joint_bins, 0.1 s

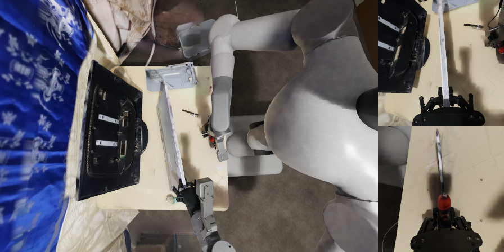R joints 48 28 -91 -110 -24 67 71, 236 -45 42, -1 0 -100, 96 28 -1, 26. L joints -6 51 8 -119 -1 24 -66, 384 157 243, 34 -63 -69, -93 -13 -34, 12. Camera 355 61 839, -1 -20 -98, -100 7 0

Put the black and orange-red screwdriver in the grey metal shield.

127 128 131 127 124 128 132 0 128 128 128 128 128 128 128 0
